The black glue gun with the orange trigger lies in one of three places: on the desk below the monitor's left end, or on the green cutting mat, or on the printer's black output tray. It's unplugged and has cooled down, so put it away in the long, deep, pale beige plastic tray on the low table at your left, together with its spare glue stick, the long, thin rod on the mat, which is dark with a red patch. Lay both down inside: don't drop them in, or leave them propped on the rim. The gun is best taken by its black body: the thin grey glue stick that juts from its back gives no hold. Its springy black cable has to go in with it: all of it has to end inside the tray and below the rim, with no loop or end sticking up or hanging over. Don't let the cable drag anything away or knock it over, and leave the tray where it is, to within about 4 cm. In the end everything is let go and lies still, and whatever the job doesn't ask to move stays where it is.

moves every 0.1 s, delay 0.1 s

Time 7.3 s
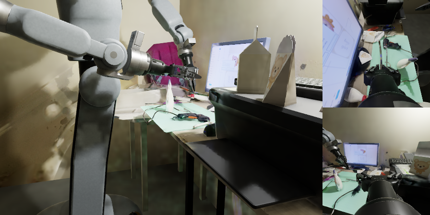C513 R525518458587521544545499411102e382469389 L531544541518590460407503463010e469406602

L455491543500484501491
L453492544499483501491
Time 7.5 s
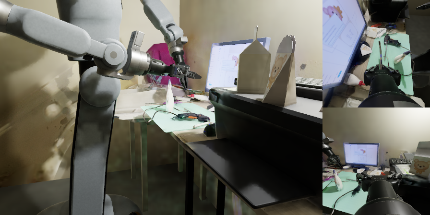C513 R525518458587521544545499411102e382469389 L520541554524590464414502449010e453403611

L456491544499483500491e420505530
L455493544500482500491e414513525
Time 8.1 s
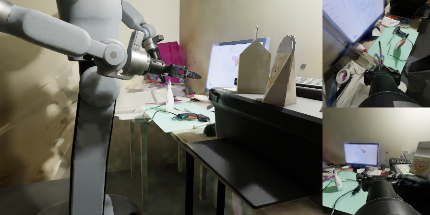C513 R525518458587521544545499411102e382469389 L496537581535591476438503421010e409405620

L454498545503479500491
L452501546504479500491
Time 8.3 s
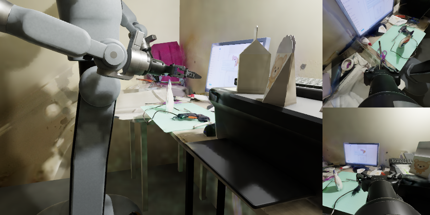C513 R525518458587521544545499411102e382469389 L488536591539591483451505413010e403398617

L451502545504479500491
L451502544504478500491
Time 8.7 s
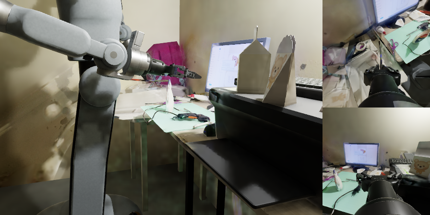C513 R525518458587521544545499411102e382469389 L467537612543590505485513402010e401384609

L451503545504478500491
L455507543504480500491
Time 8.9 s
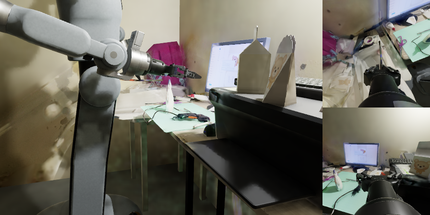C513 R525518458587521544545499411102e382469389 L459538619542590512497514401010e400383608

L460511541505482499491
L469522531503486499491
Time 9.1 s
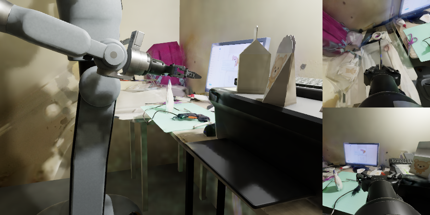C513 R525518458587521544545499411102e382469389 L449540630540589523515518403010e400384608

L476530524502489500491
L484539516502493500491
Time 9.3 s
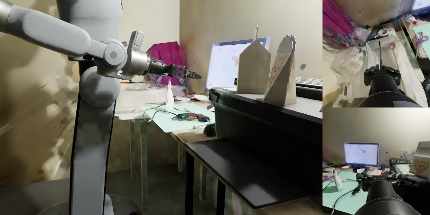C513 R525518458587521544545499411102e382469389 L445544634539588526521519404010e399388611

L489545512501496500491
L494550507
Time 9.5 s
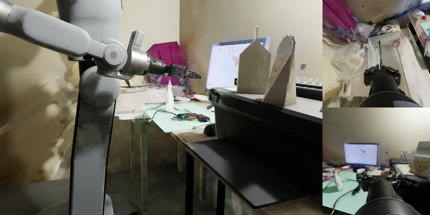C513 R525518458587521544545499411102e382469389 L442555636537588528525520405010e398398616

L497552508
L499546506
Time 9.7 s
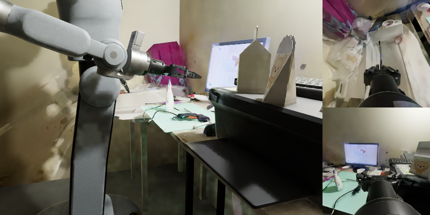C513 R525518458587521544545499411102e382469389 L442563637537588529526520405010e398406619

L498540506
L499528506
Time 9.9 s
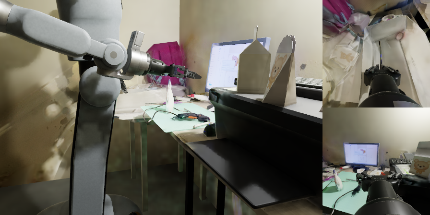C513 R525518458587521544545499411102e382469389 L442573638537588528526520405010e397415621

L499519503
L499511503
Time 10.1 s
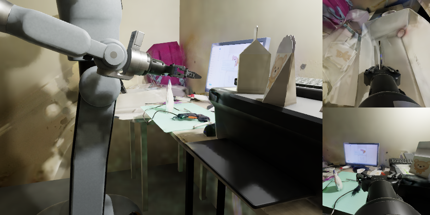C513 R525518458587521544545499411102e382469389 L442578638537588529526520405010e396421622

L499508501
L499503502
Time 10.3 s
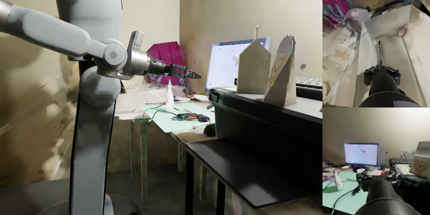C513 R525518458587521544545499411102e382469389 L441580638537588529526520406010e396423622

hold
hold
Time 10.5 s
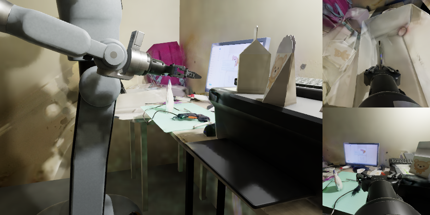C513 R525518458587521544545499411102e382469389 L441580639537588529526520406010e396424622

hold
L500501500500500500521
L500500500500500500521
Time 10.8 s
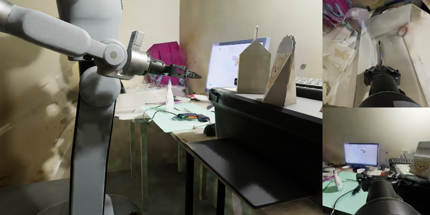C513 R525518458587521544545499411102e382469389 L441580639537588529526520406012e396424622

L500500500500500500517
L500500500500500500505
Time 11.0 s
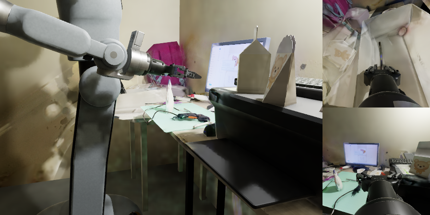C513 R525518458587521544545499411102e382469389 L441580639537588529526520406030e396424622

hold
hold
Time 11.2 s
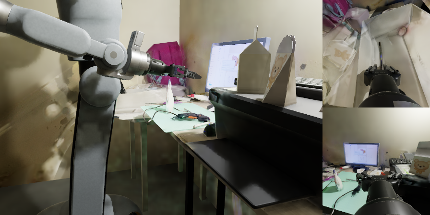C513 R525518458587521544545499411102e382469389 L441580639537588529526520406030e396424622

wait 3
L501491499
L501483498
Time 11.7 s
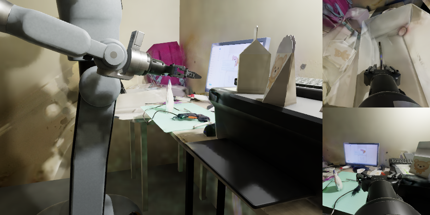C513 R525518458587521544545499411102e382469389 L441580639537588529526520406030e396423622

L504462495
L505447492
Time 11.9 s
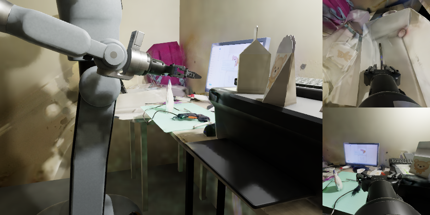C513 R525518458587521544545499411102e382469389 L441572639537588530526521406030e397415621

L508438489
L507438485
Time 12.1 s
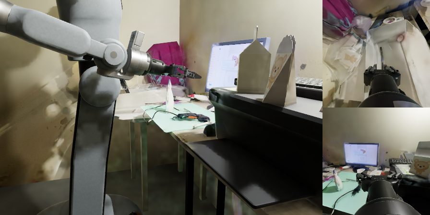C513 R525518458587521544545499411102e382469389 L442563639537588530526521406030e399406619

L513445479499504500500
L518453475499506499500
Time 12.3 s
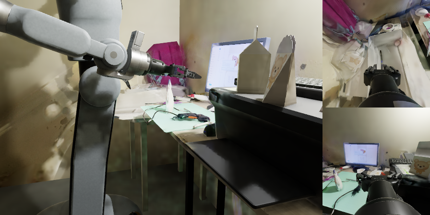C513 R525518458587521544545499411102e382469389 L444550636537588530525521406030e401393614

L528466466497510498507
L535475462497513498507
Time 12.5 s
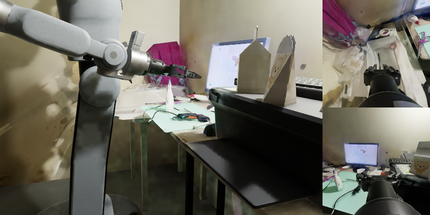C513 R525518458587521544545499411102e382469389 L449540629540588526518520404032e403384609

L542486455497517498512
L546492451497519498508
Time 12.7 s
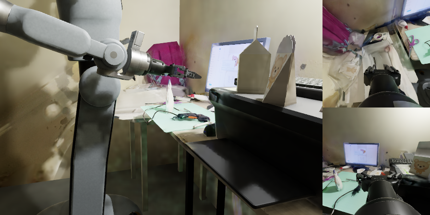C513 R525518458587521544545499411102e382469389 L458536621544588519506518402039e404381607

L547496449496519498511
L547496449496519497508
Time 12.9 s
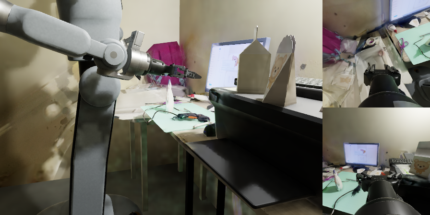C513 R525518458587521544545499411102e382469389 L467536611547588511493516402045e405382608

L546496450497519497511
L546496449497520498508
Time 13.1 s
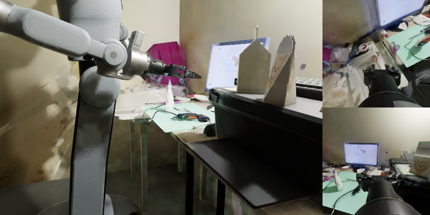C513 R525518458587521544545499411102e382469389 L474535603549587504483515403050e406384609

L546496448497520499511
L545496449497520499508
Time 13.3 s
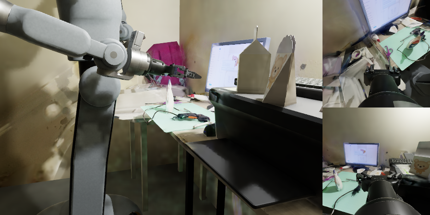C513 R525518458587521544545499411102e382469389 L483534592549587495468513406056e407388612

L544496449498520500507e500541521
L543496449499520500500e501553523
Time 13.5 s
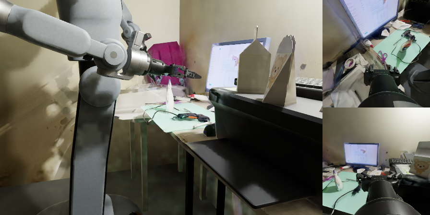C513 R525518458587521544545499411102e382469389 L491534581547587487455511412062e407395616

L543495448499520500500
L542496448499520502500
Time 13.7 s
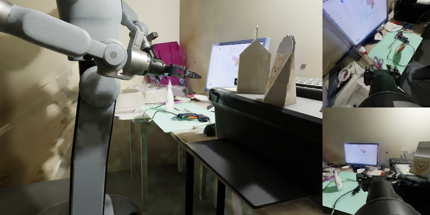C513 R525518458587521544545499411102e382469389 L499533571544587479442510419064e409405620

L542497445500520503500e584491494
L542498443501522503500e597479480
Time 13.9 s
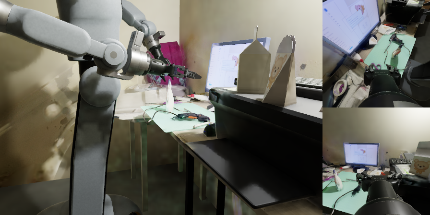C513 R525518458587521544545499411102e382469389 L509533557537588472428508431065e426407620

L539499443501522504500
L538500447501521504500
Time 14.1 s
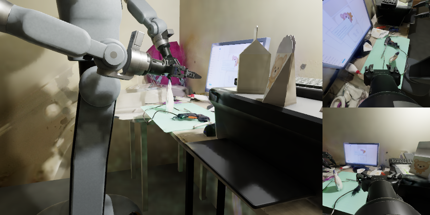C513 R525518458587521544545499411102e382469389 L514532548531589468420507441065e440404616

L537502448501519503500
L535506449501516502500
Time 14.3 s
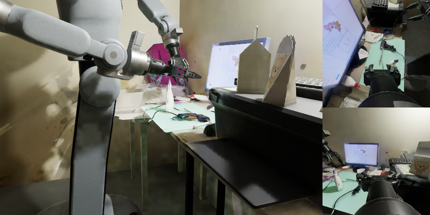C513 R525518458587521544545499411102e382469389 L523533534521591463410504457065e460402606

L529513447501512502500
L524517447500509502500
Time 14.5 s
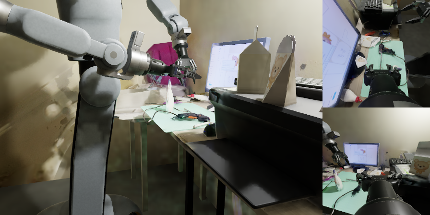C513 R525518458587521544545499411102e382469389 L529535522517591462406503465065e471404598

L516525446500506501500e542527467
L514530446e537532468
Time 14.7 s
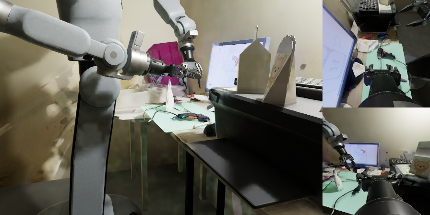C513 R525518458587521544545499411102e382469389 L531538514514591461405502469065e479407593

L508532447
L508531450
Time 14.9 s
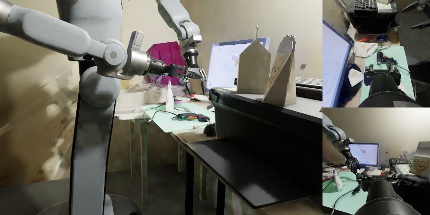C513 R525518458587521544545499411102e382469389 L533545502514591461405502470065e486414586

L506523464
L505515477
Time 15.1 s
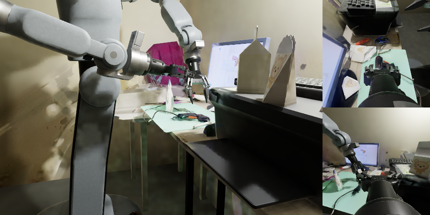C513 R525518458587521544545499411102e382469389 L534551493513591461404502471065e491419580

L505507492
L502502498
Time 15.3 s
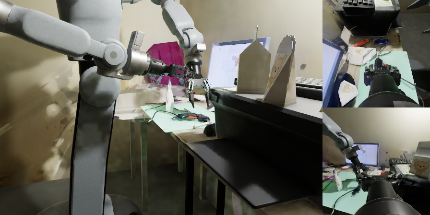C513 R525518458587521544545499411102e382469389 L535554489513591461404502471065e494422577

hold
hold
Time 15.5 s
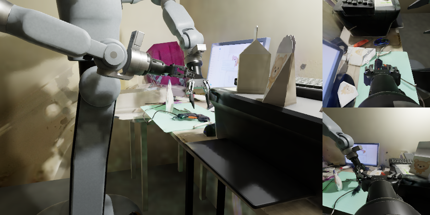C513 R525518458587521544545499411102e382469389 L535554489514591461404502471065e494422576

hold
L501503499
L502506497
L503514492
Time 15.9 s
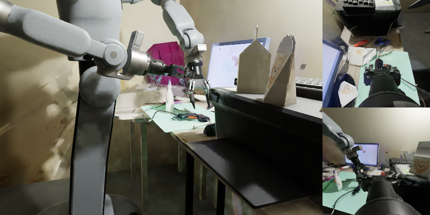C513 R525518458587521544545499411102e382469389 L536554489514591461405502470065e494423576

L506520488
L506521488
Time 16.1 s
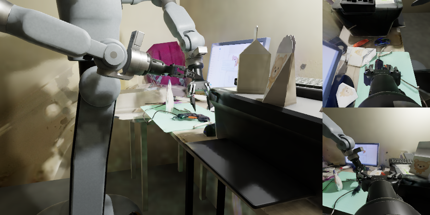C513 R525518458587521544545499411102e382469389 L536557487514591461405502470065e495425574

L506520491
L504515494
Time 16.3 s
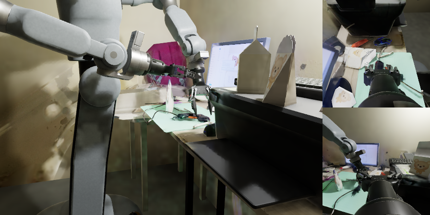C513 R525518458587521544545499411102e382469389 L538562484514591461405502470065e497430571

L502512495
L502506497500501500466e500509500
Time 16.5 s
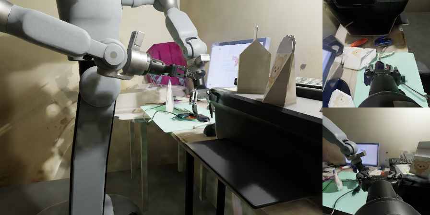C513 R525518458587521544545499411102e382469389 L538564483514591461405502470065e497432570

L500503499500501500466e499506502
L500500499500500500476
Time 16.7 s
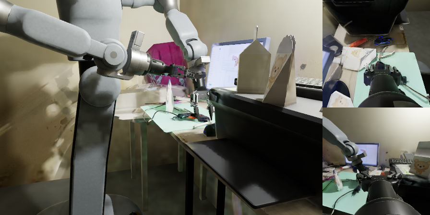C513 R525518458587521544545499411102e382469389 L538565483514591461404502471051e498433569

L500500499500500500485
L499500499500500500484
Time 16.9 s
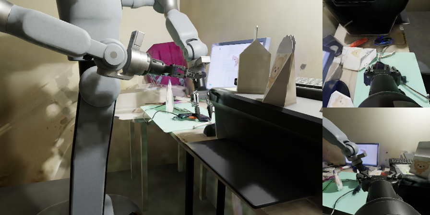C513 R525518458587521544545499411102e382469389 L538565483514591461404502471047e497433570

L499500499500500500484
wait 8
L500492501
L499484502
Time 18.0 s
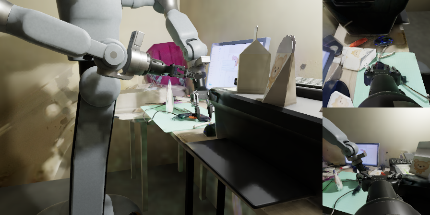C513 R525518458587521544545499411102e382469389 L538565483513591462404502471047e497433570

L502466507
L503453511
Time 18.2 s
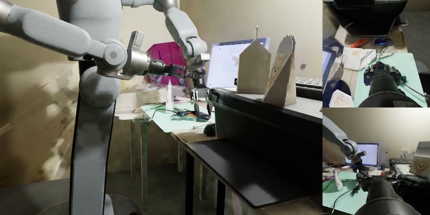C513 R525518458587521544545499411102e382469389 L538561483513591462404502471047e497430571

L506445515
L506445517
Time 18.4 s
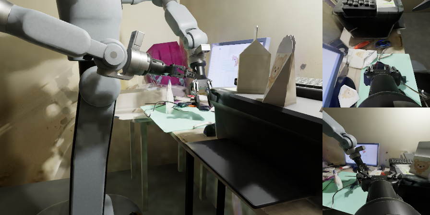C513 R525518458587521544545499411102e382469389 L538551486513591462404502471047e495423575

L507446520500501499490
L508445521
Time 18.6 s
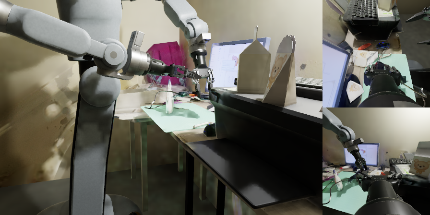C513 R525518458587521544545499411102e382469389 L540537491513591461404502471047e490413579

L508446522500501500490
L508445523
